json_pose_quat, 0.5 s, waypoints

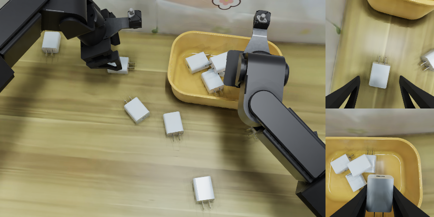R 525 -157 97, 53 -3 -85, -5 -100 0, 37. L 561 122 58, 8 -37 -93, -98 -20 0, 63. Camera 124 -21 763, 41 4 -91, 9 -100 0
{"right": {"position": [0.525, -0.157, 0.097], "rotation": [0.008, 0.961, -0.025, 0.276], "gripper": 0.037}, "left": {"position": [0.561, 0.122, 0.058], "rotation": [0.122, 0.759, -0.622, 0.150], "gripper": 0.063}}

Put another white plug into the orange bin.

{"right": {"position": [0.526, -0.160, 0.041], "rotation": [0.006, 0.993, -0.025, 0.113], "gripper": 0.020}, "left": {"position": [0.555, 0.123, 0.016], "rotation": [0.120, 0.768, -0.611, 0.151]}}
